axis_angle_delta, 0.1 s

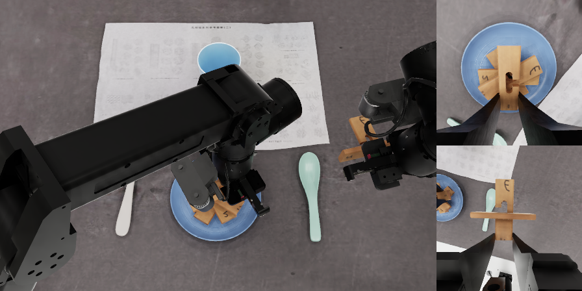R 237 -246 158, 19 7 -98, 25 -97 -2, 27. L 265 -41 44, 0 1 -100, 88 47 0, 27. Camera -7 -15 712, 45 -1 -89, -1 -100 1

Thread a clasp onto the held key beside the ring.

right position: 0.0 0.0 0.0; rotation: 0.48 -0.28 0.83 0.1; gripper: 0.0
left position: 0.0 0.0 0.3; rotation: -0.27 -0.17 -0.95 0.1; gripper: 0.0
